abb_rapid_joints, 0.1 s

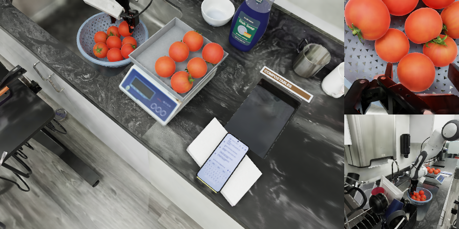R joints -11 50 -4 -106 7 155 -29, 587 -161 -62, -3 0 -100, -14 99 0, 79. Camera 135 -717 672, 35 22 -91, 63 -78 6
MoveAbsJ [-10.6,50.3,-4.3,-106.0,6.7,154.6,-29.0], vmax, fine, tool0;
g_MoveTo 78.7;

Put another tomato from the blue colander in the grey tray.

MoveAbsJ [-11.6,54.3,-3.3,-102.5,7.4,156.5,-29.4], vmax, fine, tool0;
g_MoveTo 78.6;
